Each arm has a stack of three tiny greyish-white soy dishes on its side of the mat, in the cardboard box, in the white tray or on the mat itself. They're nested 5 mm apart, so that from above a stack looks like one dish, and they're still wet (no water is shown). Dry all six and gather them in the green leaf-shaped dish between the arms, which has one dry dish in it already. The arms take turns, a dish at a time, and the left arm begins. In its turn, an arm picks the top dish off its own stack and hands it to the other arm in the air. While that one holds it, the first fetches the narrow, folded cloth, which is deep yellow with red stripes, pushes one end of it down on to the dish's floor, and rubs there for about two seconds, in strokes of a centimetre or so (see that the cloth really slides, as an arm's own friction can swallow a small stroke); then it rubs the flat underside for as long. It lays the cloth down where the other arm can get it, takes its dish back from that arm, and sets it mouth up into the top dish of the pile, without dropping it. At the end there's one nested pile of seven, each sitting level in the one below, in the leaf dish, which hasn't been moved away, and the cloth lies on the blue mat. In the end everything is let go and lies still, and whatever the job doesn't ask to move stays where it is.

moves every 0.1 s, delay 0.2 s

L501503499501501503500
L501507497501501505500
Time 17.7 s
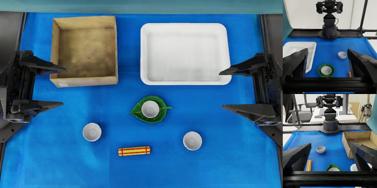C574 R544626291400503497497502600070 L457628297600501495495503400071

L502513495503502511500
L504516492504503515500
L505519488505505519500
L506520487505506521500
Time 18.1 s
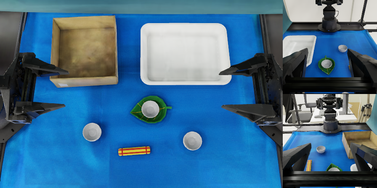C574 R544626291400503497497502600070 L457632296599511494494504400071

L506521487506506521500
L505521487507506521500
L505520487507507521500
L505520487507507521500
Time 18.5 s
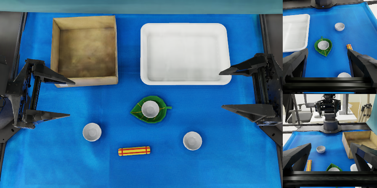C574 R544626291400503497497502600070 L459640293592537490486508401071

L506520488506507520500
L506520487506507520500
L505519487506507520500
L505519486507508520500
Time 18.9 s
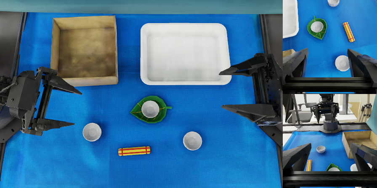C574 R544627291400503497497502600070 L460648290580559488477512403071

L506518487507509519500
L506518488507509519500
L505519490507508519500
L504520491507508520500
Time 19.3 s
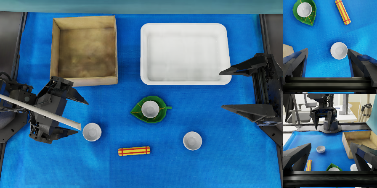C574 R544627291400503497497502600070 L462658286557581488463512408071

L503520493507509519500
L503520494507509519500
L503519495506508518500
L502517495505508517500
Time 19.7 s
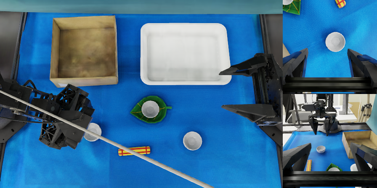C574 R544627291400503497497502600070 L463666283536593491453509412071

L502511496503506512500
L503508496502505509500
L504505496502504507500
L504504496502504506500
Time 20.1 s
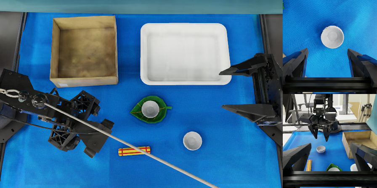C574 R544627291400503497497502600070 L464674283512599495443503418071

L503503496501504506500
L502501496501504505500
L503501496501504504500
L503502496501503504500
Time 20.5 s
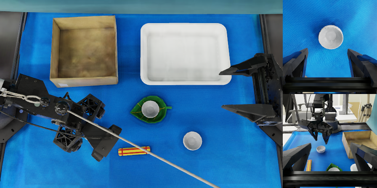C574 R544627291400503497497502600070 L464678282501600498440499420071

L503500497501503503500
L503496497
L504494497
L503494497
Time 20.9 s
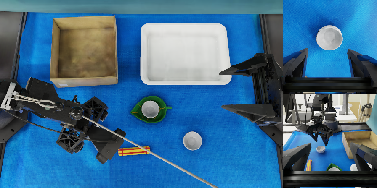C574 R544627291400503497497502600070 L464681282495600499438496422071

L504493497
L504493497
L503494497
L502495499
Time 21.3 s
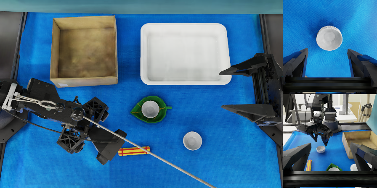C574 R544627291400503497497502600070 L465681282494600499437496422071

L501496499
L501497500
hold
hold
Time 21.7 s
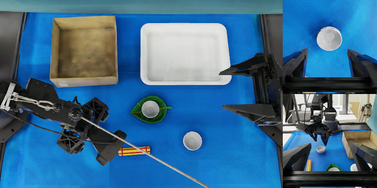C574 R544627291400503497497502600070 L465680281495600499437496423071

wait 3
L499505500
L498509499
L496518499
L493528500
L492533500
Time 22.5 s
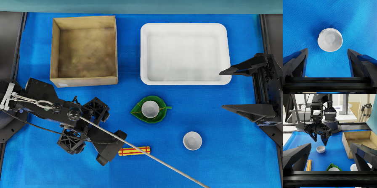C574 R544627291400503497497502600070 L466680281497600499437497423071

L493531500
L494525501
L494521500
L494519501
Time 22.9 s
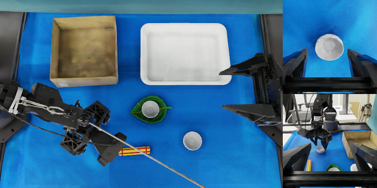C574 R544627291400503497497502600070 L466688281498600498436498423071

L493518501
L492517501
L493515501
L493515501
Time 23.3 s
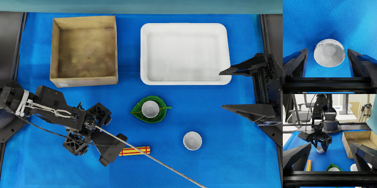C574 R544627291400503497497502600070 L466692281498600498436498423071

L493515501
L493513501
L493510501
L493508501
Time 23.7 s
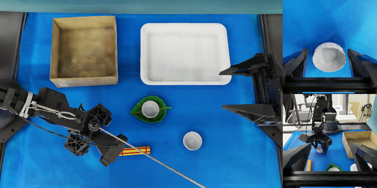C574 R544627291400503497497502600070 L466695280498600498436498423071

L492507501
L492507501
L494506501
L496504501
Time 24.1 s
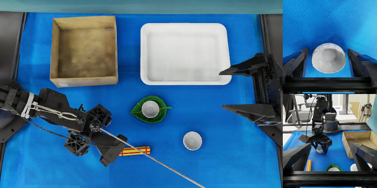C574 R544627291400503497497502600070 L465696281497600499436497423071

L497503501
L498502501
L497503501
L498496500
L498489500
L499481499
L503476498
L507481498
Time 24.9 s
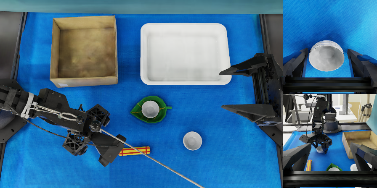C574 R544627291400503497497502600070 L464695281494600499436496423071

L505488499
L505493499
L506493499
L505494499
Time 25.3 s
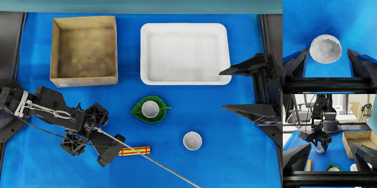C574 R544627291400503497497502600070 L463692281494600499436496423071

L506494499
L505495499
L503497500
hold
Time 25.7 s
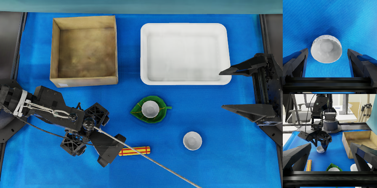C574 R544627291400503497497502600070 L464690280495600499436496423071

hold
hold
hold
L500500500500501500460
L499500500500501500460
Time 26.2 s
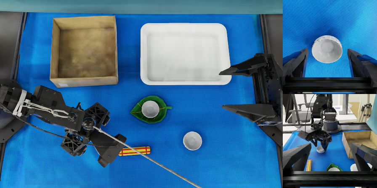C574 R544627291400503497497502600070 L465690280496600499436496423071

L500500500500501500460
L500500500500500500460
L500500500500500500460
L500500500500500500460
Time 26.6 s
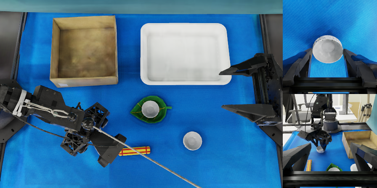C574 R544627291400503497497502600070 L465690280496600499436497423056

R497501500 L500496500
R494502500 L500492500
R488504501 L501481500500504500490
R483505501 L503472501500508500490
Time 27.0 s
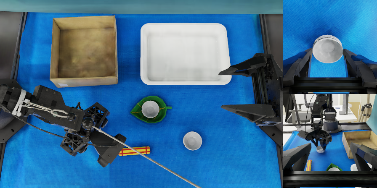C574 R543627291400504497497503600070 L464689280496600499436497423056

R481504502501500501500 L507464502499512500490
R480502502 L508461503500515500490
R484500503 L508467504500512500490
R484499503500502503500 L510467505500512500490
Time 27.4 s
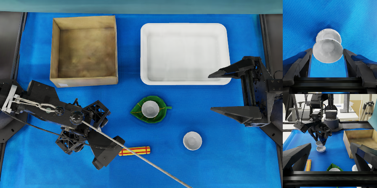C574 R538630291400505496496502600070 L466679280495600499427496431056

R484499503500502503500 L513465507500514500490
R485499502 L513467507500513500490
R484500501 L519470509500513500490
R483499501 L525472511500515500490
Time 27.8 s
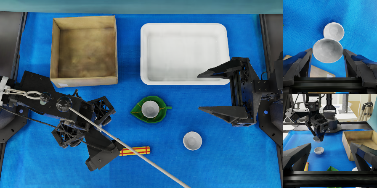C574 R532633292400504498498502600070 L470667281495600500416496446056

R485498501 L525478511500512500490
R485498501 L528484512500512501490
R484499500 L531486513500513501490
R485497501500500503500 L532488514500513501490
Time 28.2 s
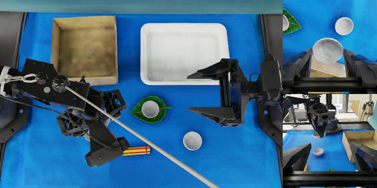C574 R527635292400504498498501600070 L478657284497600501408497462056

R484497501500500503500 L533488515500513501490
R484497502500500503500 L535487515500514501490
R485497502500500503500 L533487514500513501490
R487496502500500503500 L528489513500511501490
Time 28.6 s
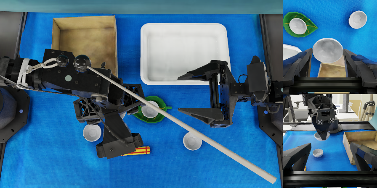C574 R521637292400504497497501600070 L489652287497600502402497479056

R489495503500501503500 L524492512500509501490
R491495503500501503500 L520493510500507501490
R492493503500501503500 L517495508500506501490
R494494503 L514495507499505500490
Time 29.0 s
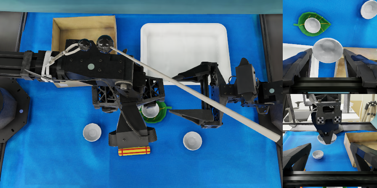C574 R517639292400504497497501600070 L499647291497600503400497494056

R496493503 L510497505500504500490
R496492502501500503500 L509498505500502500490
R496492502 L508498504500502501490
R497492503501501503500 L508498505499503501490
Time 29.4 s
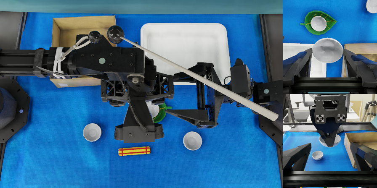C574 R515640292400503497497501600070 L503645292497600503400497500056

R497493504 L508498506499503501490
R497492503 L507498505
R498491503 L504500503
R499491502 L502501501
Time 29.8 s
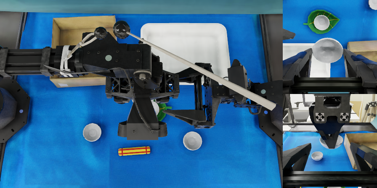C574 R514640292400503497497500600070 L506644293497600503400497504056

R500491502 L501501501
R500491502
R500491502
R500491502 L501502501
R501493502 L501501502
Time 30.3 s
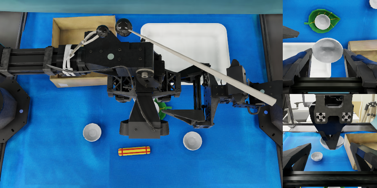C574 R513640292400503497497500600070 L506644293497600503400497504056

R501496502
hold
hold
hold
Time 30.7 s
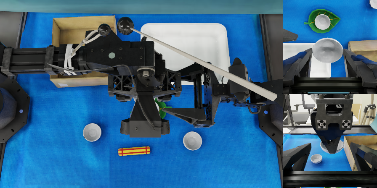C574 R513638292400501498498500600070 L506644294496600502400496504056

hold
R496502500
R491506500
R483511500
R479514500
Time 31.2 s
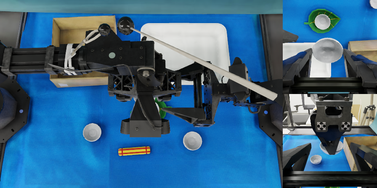C574 R513638292400500498498500600070 L506644294496600502400496504056

R481514500
R483511499
R485508500
R487506499
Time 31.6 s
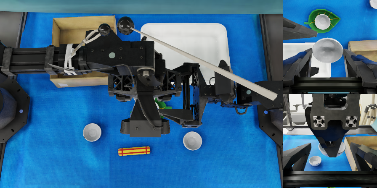C574 R506642293400500498498500600070 L506644294496600502400496504056

R490505499
R491505499
R493503499
R494504499
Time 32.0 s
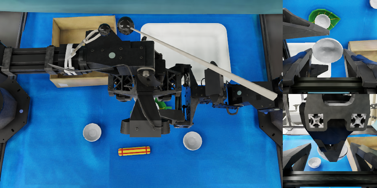C574 R502643293400500498498500600070 L506644294496600502400496504056

R493503500
R493503499
R496502499
R499503499
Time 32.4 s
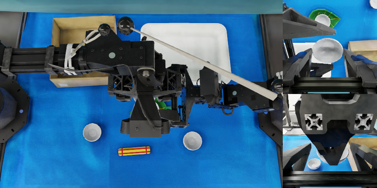C574 R500644293400500498498500600070 L506644294496600502400496504056

R499503499
R499503499
R500502499
hold
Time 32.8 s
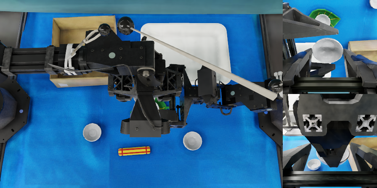C574 R499644293400500498498500600070 L506644294496600502400496504056

hold
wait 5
R500502500499499499460
R500502499499499499460
R500500499500500500460
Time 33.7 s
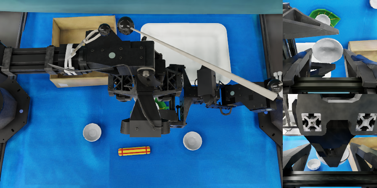C574 R499644293400501498498500600063 L506644294496600502400496504056

R500500499500500500460
R500501499500500500460
R500500498500499500460
L500500500501500500514
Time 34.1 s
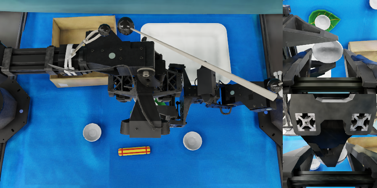C574 R499644293400501498498500600053 L506644294496600502400496504056

L500500501501500500513
L500500500500500500512
hold
hold
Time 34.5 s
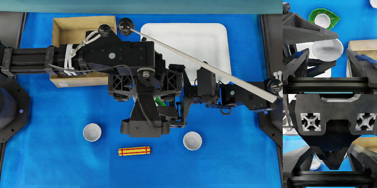C574 R499644293400501497497500600053 L506644294496600503400496504067

hold
hold
R501500501 L500496500
R502500501 L500492500
R511500503499501500490 L499486500500498500500
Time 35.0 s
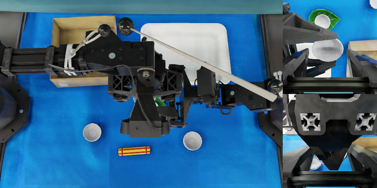C574 R499644293400501497497500600053 L506644294496600502400496504068

R520500505 L499482500500495500500
R531498507499503501490 L497488495500490500500
R539497510500503501490 L496496491500486500500
R536497510500503501490 L496498490500487499500
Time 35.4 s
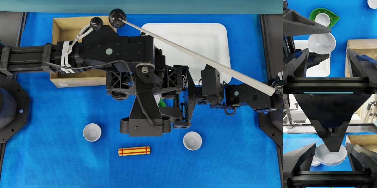C574 R503645293400502497497501600053 L506639294496600502400496500068

R536498512500504500490 L494503483500487500500
R539500511500504500490 L492505478500486500500
R538500511500504500490 L492505477500487499500
R539502512501504500490 L491506475500485499500
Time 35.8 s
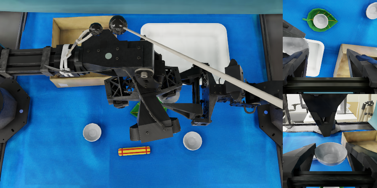C574 R515644295400501500500501600053 L505641292495600501402496482068

R541502511501505499490 L491508474501482499500
R531504509501504499490 L492506478500487499500
R523504507501503499490 L492507476500486499478
R519505507501503498490 L491507474500482499478
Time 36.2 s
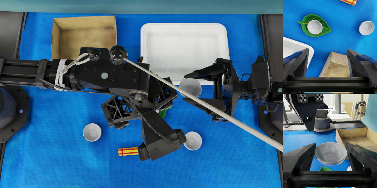C574 R528644298400500504504501600053 L503644285495600501408495462068

R513505506 L490511471500479499487
R506505504 L489513468500480499500
R503506503 L491517475500479499500
R502506503 L492521481500479499500
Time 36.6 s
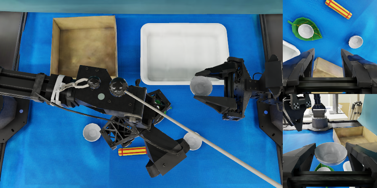C574 R534643299400500506506501600053 L500649277495600500419495441047

R501505502 L494526488501478499500
R501505503 L495529491501478499500
R501504502 L496531493501478499500
R501504502 L496534493500479499500
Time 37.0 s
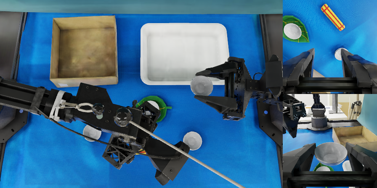C574 R534644299400500507507501600053 L497657272495600498439496421047

R500502501 L495537493500479500500
L495539492501478501500
L495537493501479501500
L495533493501482501500
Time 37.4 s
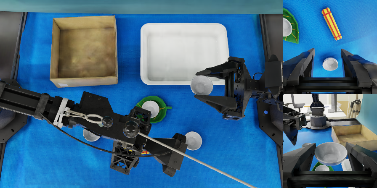C574 R534645300400501507507501600053 L495667270497600497464496407047

L495527494501487501500
L495523495501489501500
L496520496501491501500
L496518497501492501500
